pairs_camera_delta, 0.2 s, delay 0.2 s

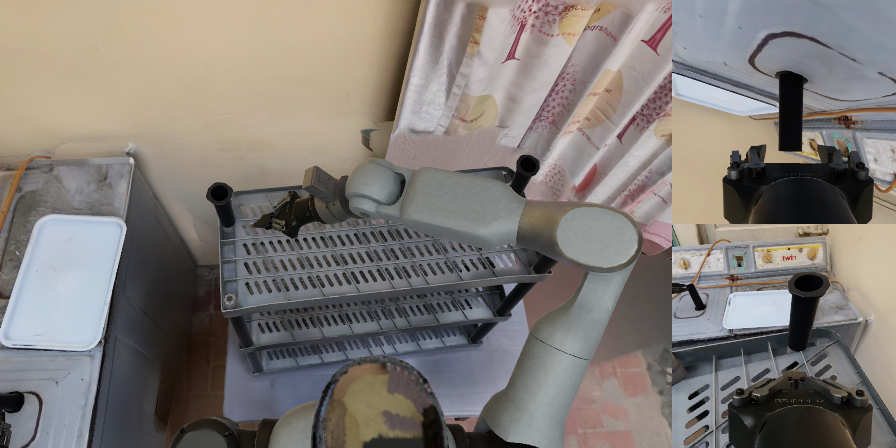R -162 2 1075, -77 20 60, 13 -88 46, 0. L -722 382 1084, -40 -67 63, -87 49 -4, 63. Camera 1510, 2 -45 -89

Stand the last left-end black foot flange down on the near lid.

R: position x=-3 y=-5 z=+6 rotation rx=+0.0 ry=+0.0 rz=-0.2 | L: position x=+0 y=+1 z=-5 rotation rx=+0.2 ry=-0.1 rz=-0.1 grip=+1
